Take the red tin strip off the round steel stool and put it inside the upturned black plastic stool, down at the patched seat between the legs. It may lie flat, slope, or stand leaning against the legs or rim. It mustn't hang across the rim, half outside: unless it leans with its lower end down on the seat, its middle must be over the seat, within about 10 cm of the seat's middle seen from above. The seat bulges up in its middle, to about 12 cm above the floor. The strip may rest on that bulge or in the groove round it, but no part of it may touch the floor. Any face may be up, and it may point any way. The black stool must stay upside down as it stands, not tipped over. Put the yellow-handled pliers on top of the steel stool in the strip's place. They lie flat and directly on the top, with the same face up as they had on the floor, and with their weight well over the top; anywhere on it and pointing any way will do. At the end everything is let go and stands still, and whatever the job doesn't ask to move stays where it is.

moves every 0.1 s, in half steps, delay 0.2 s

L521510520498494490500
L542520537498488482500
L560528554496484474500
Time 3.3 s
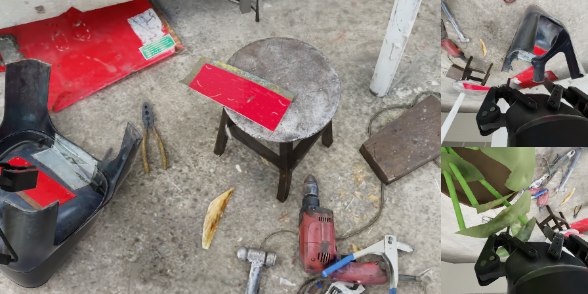C564 R598678282508588547403497522088e550634140 L423677324511587547402500522087e402634176

L573536565495480470494
L581538571493480469494
L583536571493478469495
L583534571492478467500
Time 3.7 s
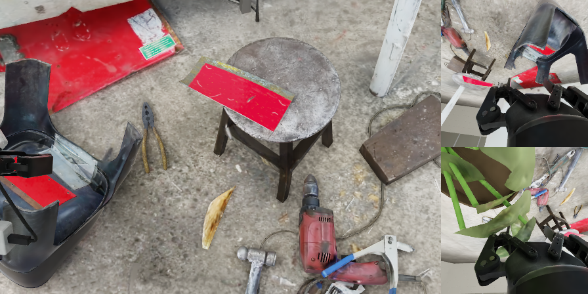C564 R598678282508588547403497522088e550634140 L430681331518586547402513514081e402628182

L581530573494478466500
L579526572495478468500
L579526572494478466494
L581526573494476465494
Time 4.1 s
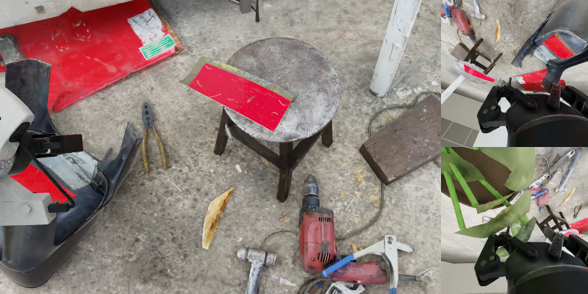C564 R598678282508588547403497522088e550634140 L440687339525584547404526505081e402620192

L576522568492478467500
L576524568492478467500
L576524570494476465500
L571520563495478468500
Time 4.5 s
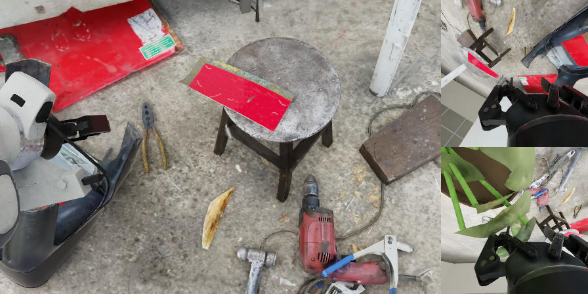C564 R598678282508588547403497522088e550634140 L450691347533581548409541495074e402613206

L573524563494476466495
L577524564494476465495
L567520556495478468500
L569522556495478468500
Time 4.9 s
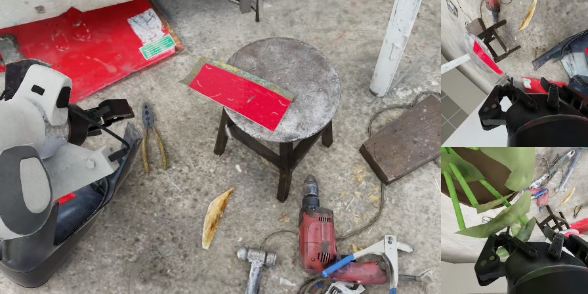C564 R598678282508588547403497522088e550634140 L461696355542575550420557482069e402609221

L571524557496478468500
L559516550498482474500
L559514548498482476495
L545508541500486482495
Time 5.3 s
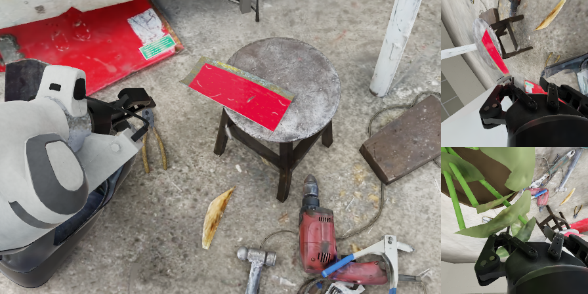C564 R598678282508588547403497522088e550634140 L471701361549570552433568472069e401608236

L542506539499486480500
L541504535502486481500
L532498529503490485500e535500537
L543498533502486481500e573494520
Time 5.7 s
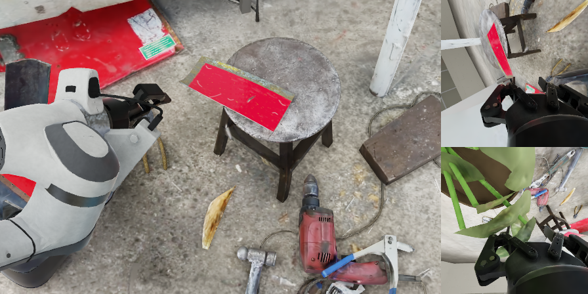C564 R598678282508588547403497522088e550634140 L477705365552566554443574465064e403608247

L550502539501484479500
L555508542501482477500
L540506540503488485500
L534506539504488489495
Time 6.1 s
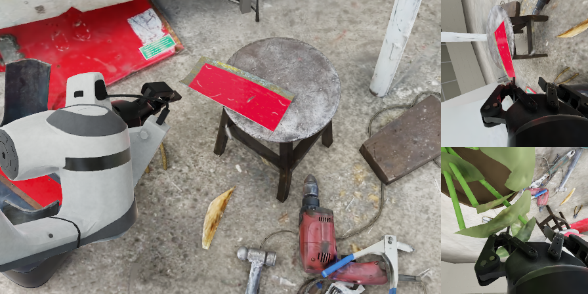C564 R598678282508588547403497522088e550634140 L483705366555561557453579460064e408608250

L529502534504490489495
L528500530503490487500
L525498527501492487500
L522496524502492489500
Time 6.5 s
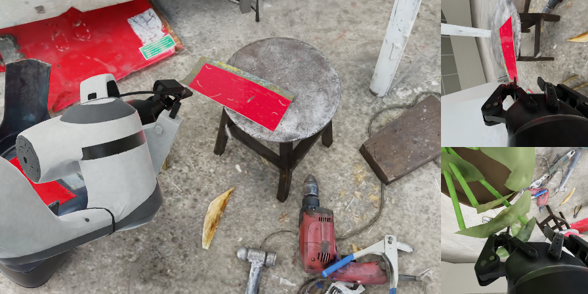C564 R598678282508588547403497522088e550634140 L488708370556557560462582457059e419608252

L522496522502492489500
L521496520502492489500
L521496520502492489500
L517494519503494493500
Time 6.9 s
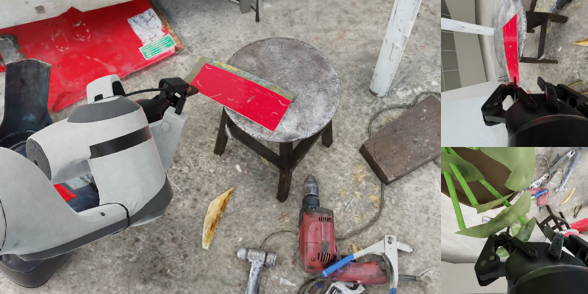C564 R598678282508588547403497522088e550634140 L491709372557555561468583455059e424608252

L510492516503496495500
L507490513
L505488511
L504488509
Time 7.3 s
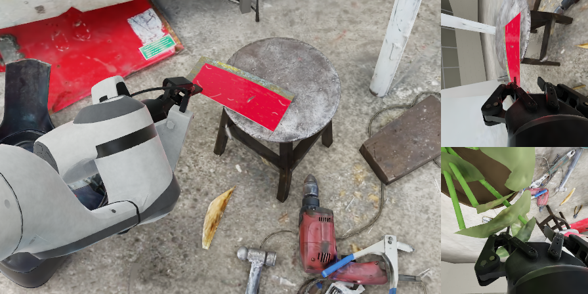C564 R598678282508588547403497522088e550634140 L493710372557554562470584454059e427609253

L504488509
L504490507
L503494505
hold
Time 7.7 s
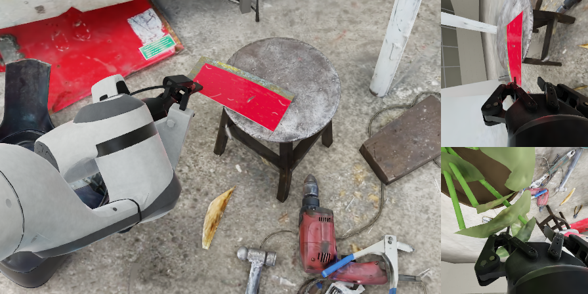C564 R598678282508588547403497522088e550634140 L493709374557553563472584455059e427609253

hold
hold
hold
hold
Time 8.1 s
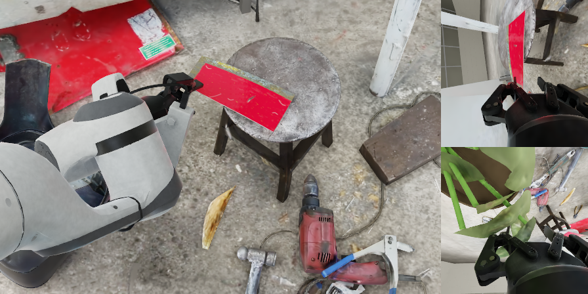C564 R598678282508588547403497522088e550634140 L493708374557553563472585455059e428609253

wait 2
L518506523
L537512545
L544514557
L545518561
L536520549
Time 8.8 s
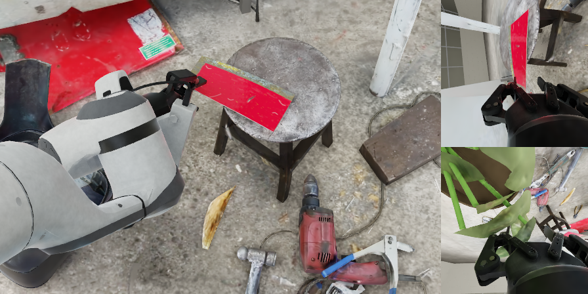C564 R598678282508588547403497522088e550634140 L496708377558551564473586456059e431610253

L525516537
L514512523
L506506515
L499488506498502500481
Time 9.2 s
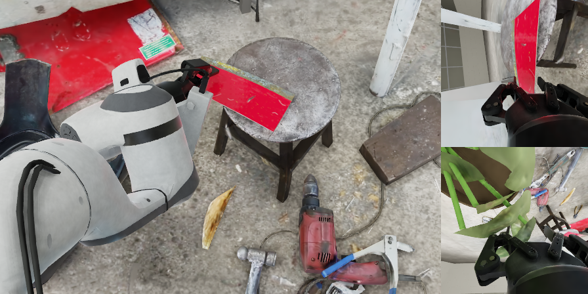C564 R598678282508588547403497522088e550634140 L501710383557551564472586456059e441613255

L498474500498502500481
L497462497496502499464
L496454493496500499474
L493448489496500499462
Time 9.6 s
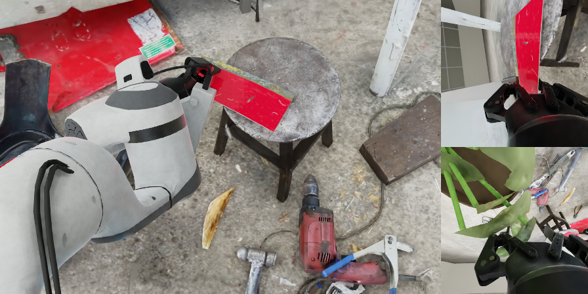C564 R598678282508588547403497522088e550634140 L502709385557551564471586457043e443614256

L492444485496500499471
L494446483496500499480
L494450483496500499489
L496444482496500499494
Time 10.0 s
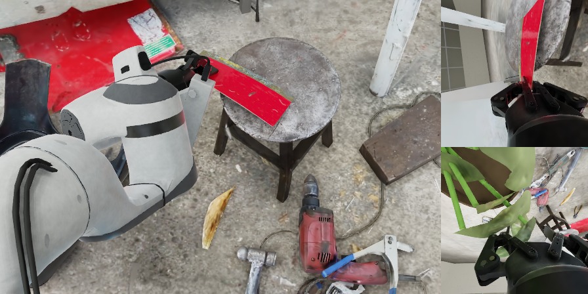C564 R598678282508588547403497522088e550634140 L501703386557551564471586457006e440612255

L498436484496500499494
L490416482496498499494
L480400478
L483418479
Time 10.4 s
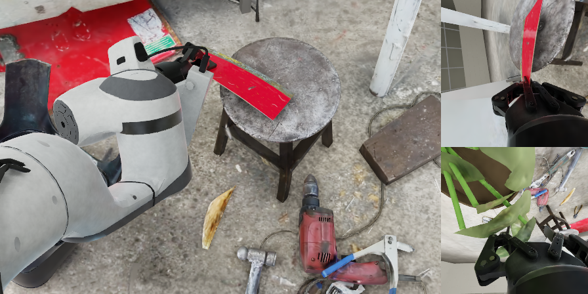C564 R598678282508588547403497522088e550634140 L501698385557552564470585457006e435611254

L487442479
L493472477
L494492477
L499500478
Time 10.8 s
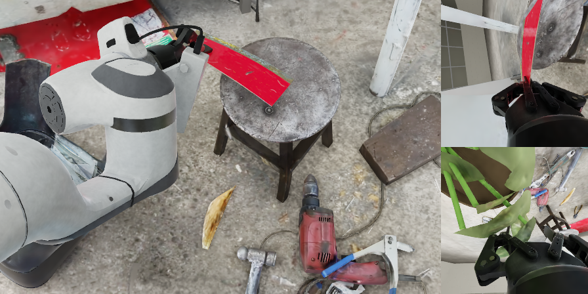C564 R598678282508588547403497522088e550634140 L499686385557551564472586457006e428609252

L500500482
L500498484
L498494490
L497494495
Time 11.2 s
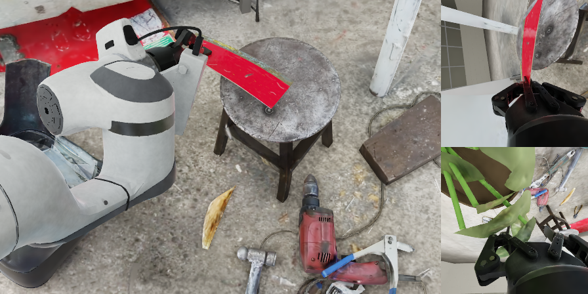C564 R598678282508588547403497522088e550634140 L499687383557553564471585456006e426609252

L496496499
hold
hold
L499502504
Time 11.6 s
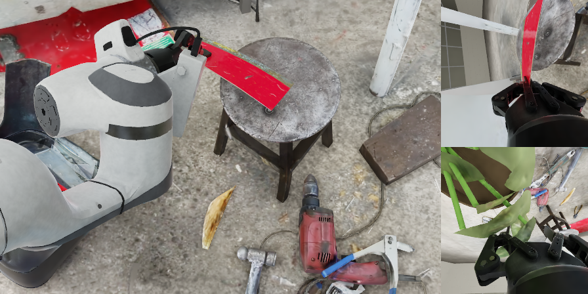C564 R598678282508588547403497522088e550634140 L498686382557552563472585455006e424608251

L499502504
L499502504
L501502504
L501502504
L501502504
L501502504
L471502501499500502494
L442502497497502503494
L414502494495500503494
L423498487494500499494
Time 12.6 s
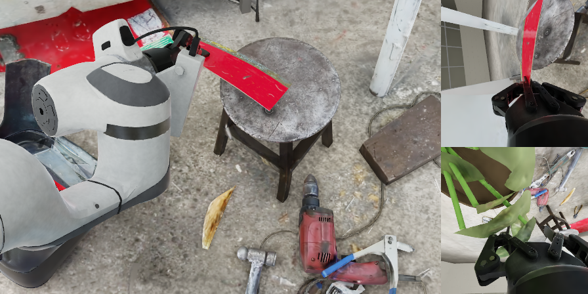C564 R598678282508588547403497522088e550634140 L496687383556554563470584455006e422608251

L419492480493500497494
L418490476493502496494
L410492474491502496494
L426492474493502496494
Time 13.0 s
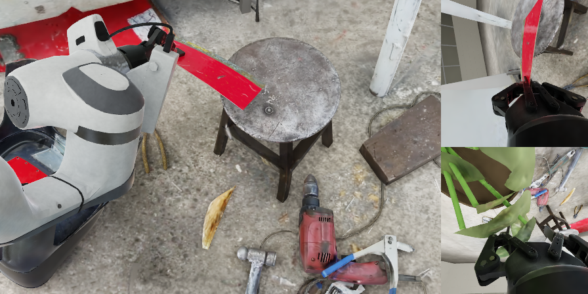C564 R598678282508588547403497522088e550634140 L485687384554557562467582453006e416608251

L428492472493502496494
L429492470493504496494
L421494469491504496494
L434494475493502496494
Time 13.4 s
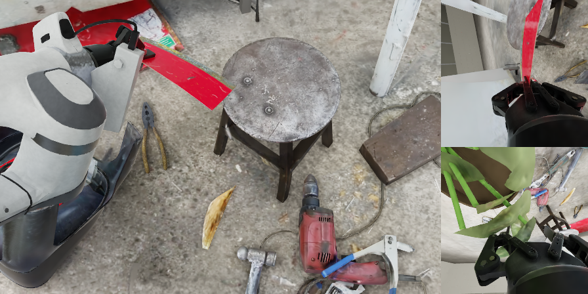C564 R598678282508588547403497522088e550634140 L470687383552560561466580451006e405608247

L430498473493502496494
L428500474491502498494
L420506474489504498494
L435502476491502498494
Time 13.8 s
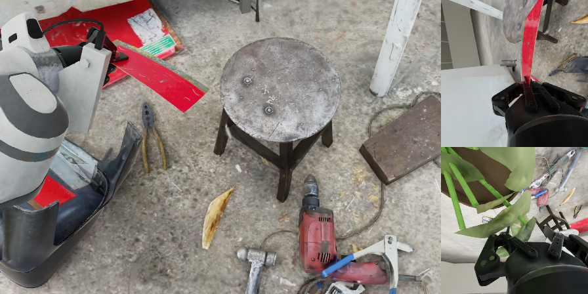C564 R598678282508588547403497522088e550634140 L460688382552562559466579448006e400608243

L432508475486502501494
L432514475482502504494
L422520475478502509494
L436516480479500507494
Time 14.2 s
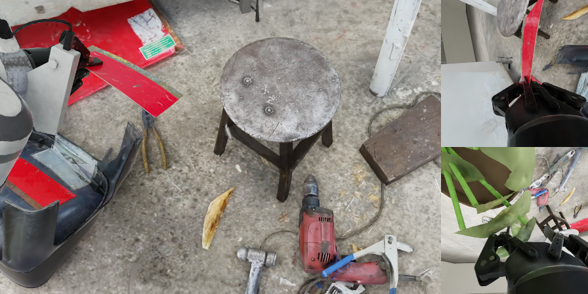C564 R598678282508588547403497522088e550634140 L447690379551566555463575444006e398609238

L434526483478500509494
L433532487474500510494
L425540489471498515494
L437534496476498512494
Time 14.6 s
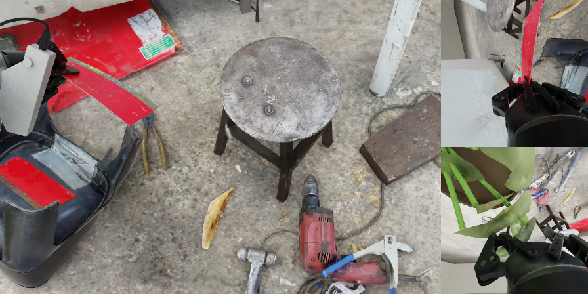C564 R598678282508588547403497522088e550634140 L436694376548574548459567438006e399608236

L437542496475498514494
L439552496473498515494
L431564494469498516494
L442552497474498512494
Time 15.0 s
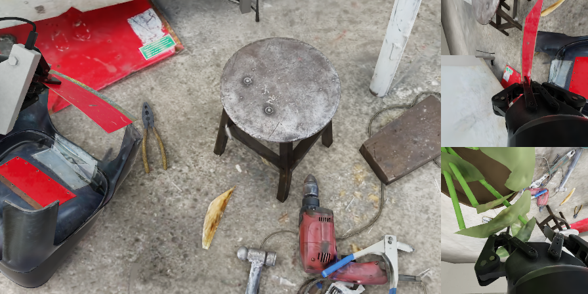C564 R598678282508588547403497522088e550634140 L427699375543580541455558432006e401608238

L444558497475498514494
L445564495473498515494
L442574489469498518494
L451560493473498515494
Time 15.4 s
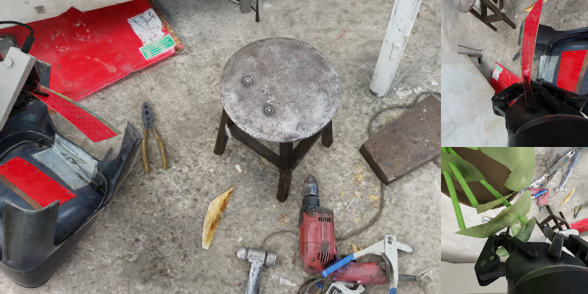C564 R598678282508588547403497522088e550634140 L418709373536588530451546426006e406608244

L451566493473498515494
L453570493473498515494
L450580489469498516494
L459568491474498512494
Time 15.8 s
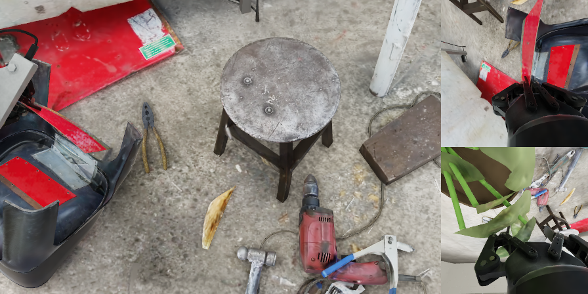C564 R598678282508588547403497522088e550634140 L412718371530593521448535422006e411608251

L459572491473498515494
L459576491469498516494
L456582490467498518494
L459588491473498515494
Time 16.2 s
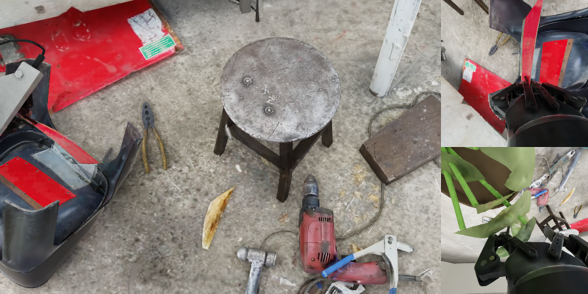C564 R598678282508588547403497522088e550634140 L407730369522597509447520418006e418611261

L464586496480498509494
L472578496486498503494e522534565
L486554501491498498494e509524545
L495544505497498495494
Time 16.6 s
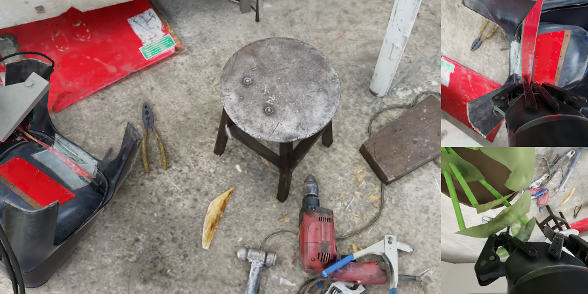C564 R598678282508588547403497522088e550634140 L401742367514599498446506416006e424615270

L500536510501498494494
L504534509503500493494
L504534509503500493494
L504528507503500493494
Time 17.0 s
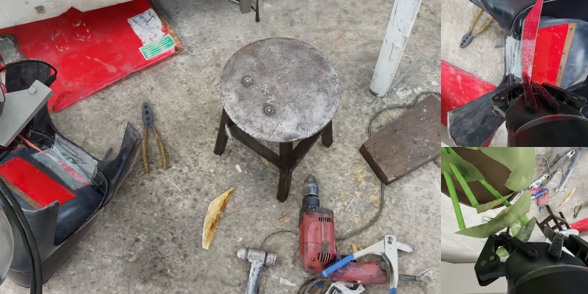C564 R598678282508588547403497522088e550634140 L400746366513599496446504416006e425617275

L504526507503498493494
L504526507502498491494
L505526505502498491494
L503528505501500494494
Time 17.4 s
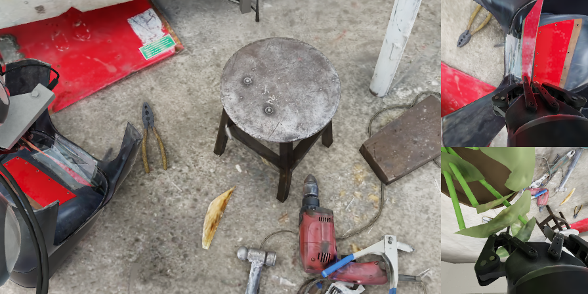C564 R598678282508588547403497522088e550634140 L400750367513599496446504416006e426618276

L503528505501500494494
L506522507501500494494
L506516507503498493494
L504512509503498493494
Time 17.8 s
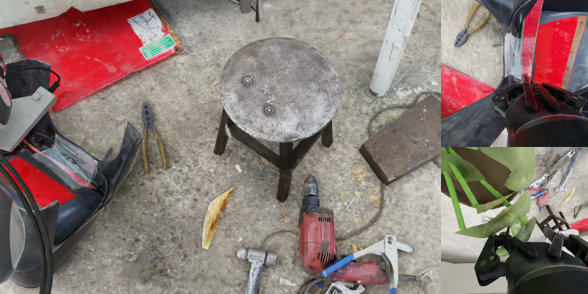C564 R598678282508588547403497522088e550634140 L400752366513599496446503416006e427619278

L504510507503498493494
L504508507502500491494
L504508507502500491494
L503508505501500494494
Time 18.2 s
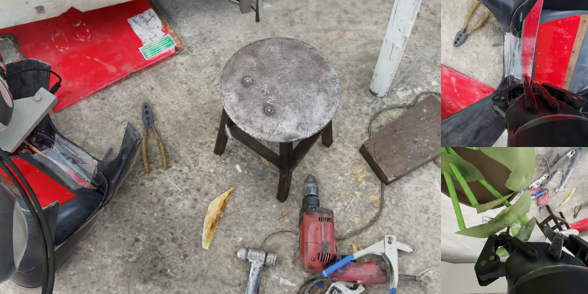C564 R598678282508588547403497522088e550634140 L400753367513599496446504416006e427620279

L501506504
L502504501
L504500501
L504498499
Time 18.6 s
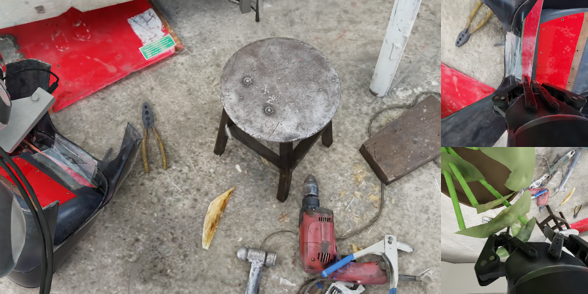C564 R598678282508588547403497522088e550634140 L400754368515599497446506416006e426620280

L503498497
L501498496
L501498496
L501498496
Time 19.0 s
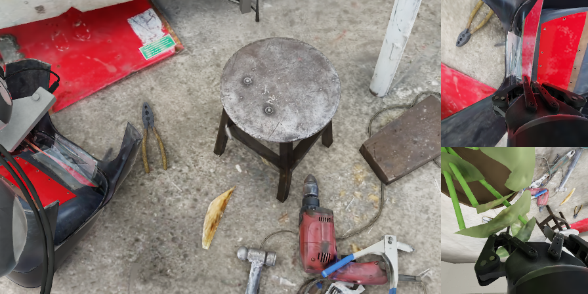C564 R598678282508588547403497522088e550634140 L400754368516599497446506416006e426621280

hold
hold
hold
L500498498500498500518
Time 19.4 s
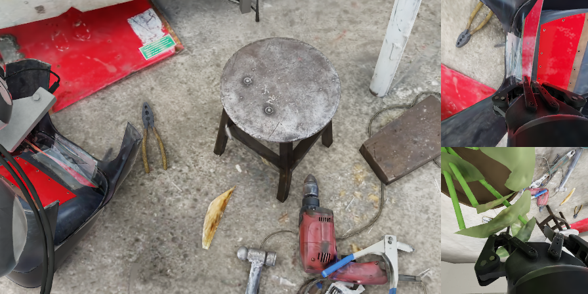C564 R598678282508588547403497522088e550634140 L401754368516599497446506416006e426621280

L498498499500498500518
L498498499500498500517
L500498498500498500509
hold
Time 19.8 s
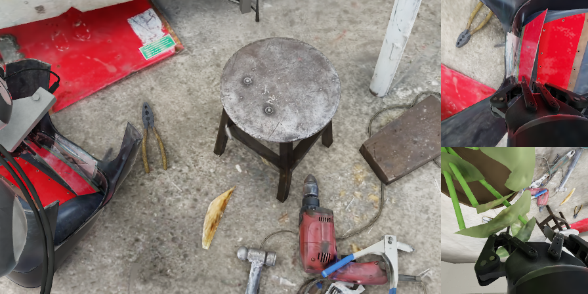C564 R598678282508588547403497522088e550634140 L400754367516599497446506416023e426620280

hold
hold
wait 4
L498474500
L494452501
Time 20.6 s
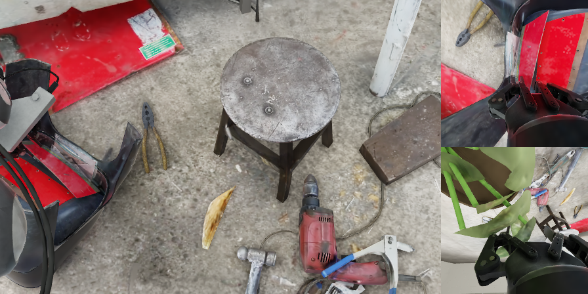C564 R598678282508588547403497522088e550634140 L400754367516599497447506416024e426620279

L491410504
L487378505
L510362516496514501505
L535360525494526501505
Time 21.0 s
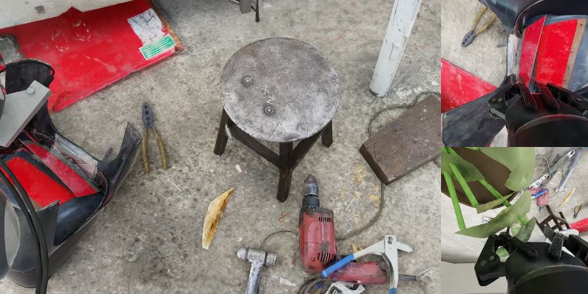C564 R598678282508588547403497522088e550634140 L400747368517598497448507415024e425618277

L562376537492536502510
L579396549491540504506
L584434552489542507514
L581466555489544507510
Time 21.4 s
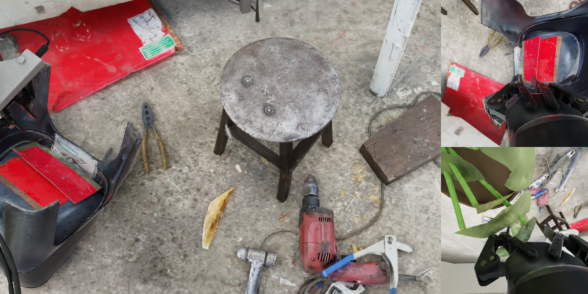C564 R598678282508588547403497522088e550634140 L408724372521598493437508422036e423615270

L566494552490542509508
L560518552490540509510
L562532553490540509510
L569538556489540507507
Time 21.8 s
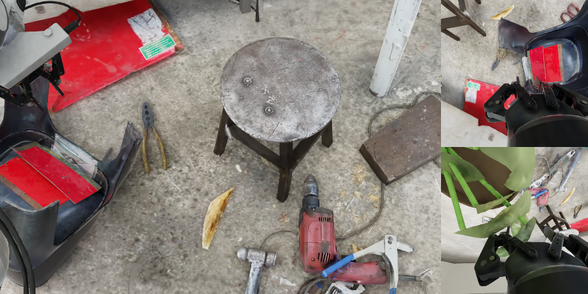C564 R598678282508588547403497522088e550634140 L421717377520597487426506433047e426616273

L573548557491540504500
L574556559490540502500
L571564557490538500500
L566572554489538498500
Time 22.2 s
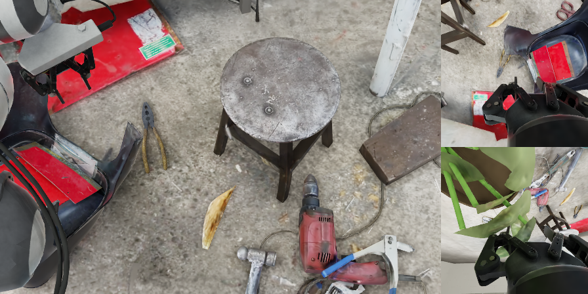C564 R598678282508588547403497522088e550634140 L433719382515597479415502447055e432622281

L563580551491536498500
L563584549491536498500
L542568539493528497500
L542570537493528497500
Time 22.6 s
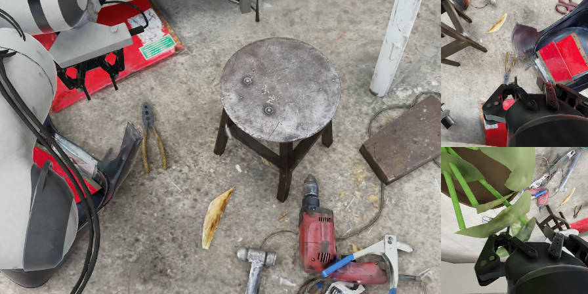C564 R598678282508588547403497522088e550634140 L444726387511596473408500462055e437630289

L541576535493528497500
L546582536493530496500
L545596534493522497500e504588561
L543608533495516497500
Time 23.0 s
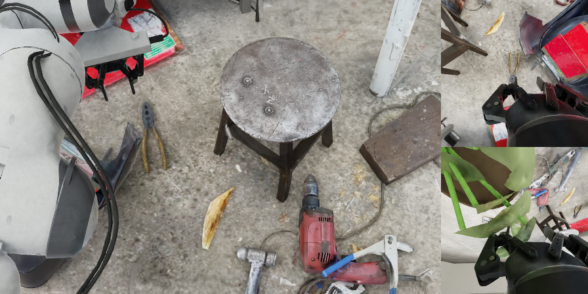C564 R598678282508588547403497522088e550634140 L452735390508595469403499475055e441640296

L534606529498510499500
L521608528500506500500
L517604527
L516596525
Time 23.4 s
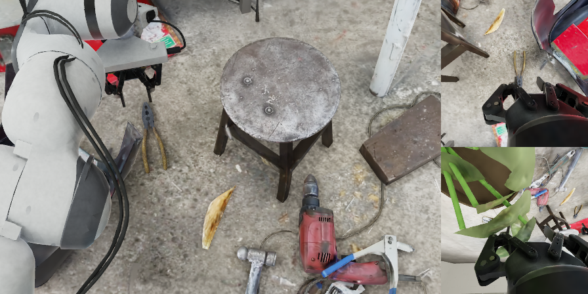C564 R598678282508588547403497522088e550634140 L458746391507594466402500480055e442647301

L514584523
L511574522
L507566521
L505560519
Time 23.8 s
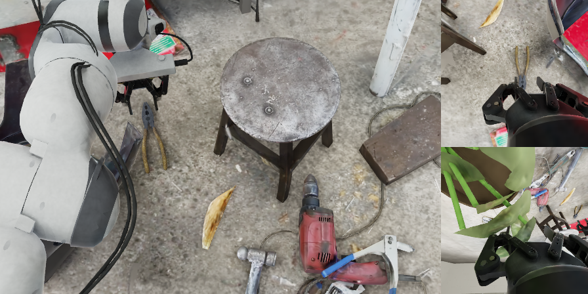C564 R598678282508588547403497522088e550634140 L460757393505594465402498481055e444653303

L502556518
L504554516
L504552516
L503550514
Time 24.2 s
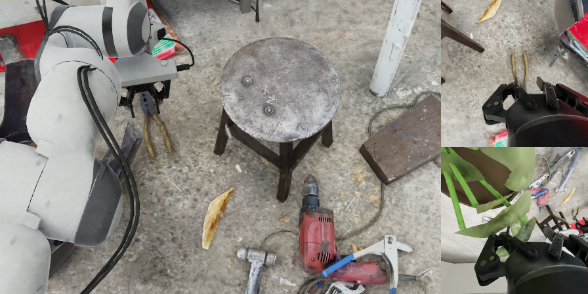C564 R598678282508588547403497522088e550634140 L460761393505594466402498481055e444656305

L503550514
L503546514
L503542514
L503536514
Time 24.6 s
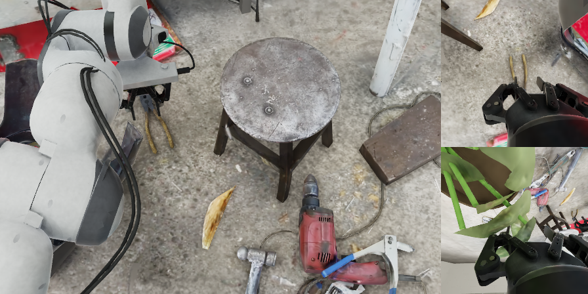C564 R598678282508588547403497522088e550634140 L461764393505594466402498480055e444657305

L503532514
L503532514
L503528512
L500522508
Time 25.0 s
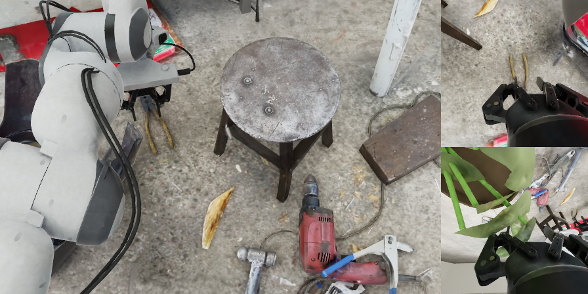C564 R598678282508588547403497522088e550634140 L461766394506594466402499480055e444658306

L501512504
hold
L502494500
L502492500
